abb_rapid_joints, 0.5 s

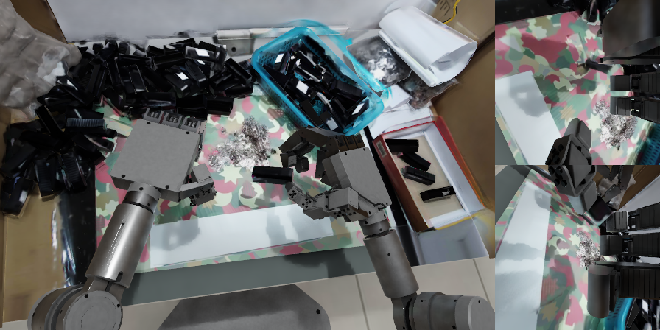R joints -112 106 -139 111 76 25 99, 442 -60 144, 15 72 -68, -96 27 7, 20, tips -59 -75 129, -65 -106 130, -35 -109 117, -6 -90 64. L joints -78 -110 -86 109 -29 -29 -130, 476 113 114, -15 -22 -96, 98 11 -18, 39, tips -57 85 126, -63 130 122, -39 155 128, -11 105 33. Camera 276 105 655, 34 -17 -92, -12 -98 13
T_ROB_R: MoveAbsJ [-112.3,106.4,-139.5,110.6,76.4,24.7,99.4], vmax, fine, tool0;
T_ROB_R: g_MoveTo 19.6;
T_ROB_R: Set_thumb [-59.4,-75.3,129.0];
T_ROB_R: Set_index [-64.8,-106.2,129.6];
T_ROB_R: Set_middle [-35.1,-108.9,116.6];
T_ROB_R: Set_ring [-5.6,-90.3,64.5];
T_ROB_L: MoveAbsJ [-78.3,-110.4,-85.6,109.4,-29.2,-29.1,-129.6], vmax, fine, tool0;
T_ROB_L: g_MoveTo 39.3;
T_ROB_L: Set_thumb [-57.1,84.8,126.4];
T_ROB_L: Set_index [-62.5,130.4,122.4];
T_ROB_L: Set_middle [-39.5,154.9,127.5];
T_ROB_L: Set_ring [-10.7,104.8,33.5];

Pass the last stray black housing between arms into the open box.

T_ROB_R: MoveAbsJ [-103.7,80.3,-133.3,125.9,115.4,36.2,75.2], vmax, fine, tool0;
T_ROB_R: g_MoveTo 18.6;
T_ROB_R: Set_thumb [-59.8,-75.2,129.2];
T_ROB_R: Set_index [-64.7,-106.0,129.5];
T_ROB_R: Set_middle [-35.1,-108.8,116.6];
T_ROB_R: Set_ring [-5.6,-90.1,63.9];
T_ROB_L: MoveAbsJ [-79.2,-108.7,-87.2,110.0,-30.8,-30.7,-129.9], vmax, fine, tool0;
T_ROB_L: g_MoveTo 42.5;
T_ROB_L: Set_thumb [-57.0,84.9,126.2];
T_ROB_L: Set_index [-62.4,130.2,122.3];
T_ROB_L: Set_middle [-39.3,154.6,127.5];
T_ROB_L: Set_ring [-10.8,104.8,33.1];
